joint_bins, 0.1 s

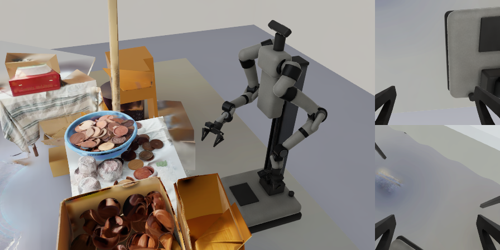R joints 25 10 -33 -120 -14 50 -2, 443 40 44, 62 35 -70, 49 -87 0, 89. L joints 54 37 10 -114 12 48 -7, 123 294 -167, 9 -1 -100, -8 -100 0, 89. Torso joints 680. Base. Camera 1066 1507 1256, -26 -78 -56, -95 32 0

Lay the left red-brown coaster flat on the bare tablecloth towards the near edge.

128 128 128 128 128 128 128 253 128 128 128 128 128 128 128 252 128 132 130 128
